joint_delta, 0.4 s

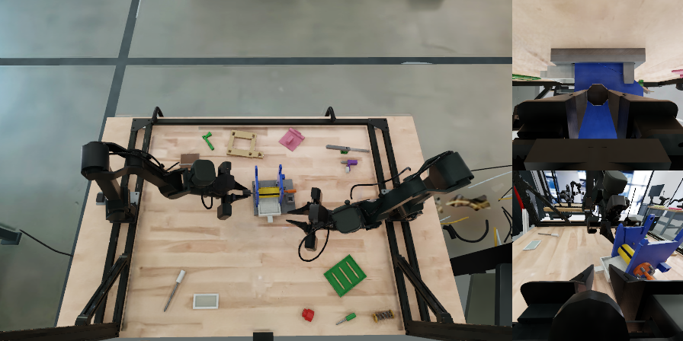R joints 18 94 19 53 28 8, -35 -88 98, 19 93 -32, 98 -19 5, 22. L joints 12 102 27 46 9 4, 58 58 63, 3 -89 -46, 100 4 0, 22. Camera -302 28 1027, 42 -1 -91, 0 -100 1

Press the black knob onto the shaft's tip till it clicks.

R437407474412409462505 L500500500500500500478
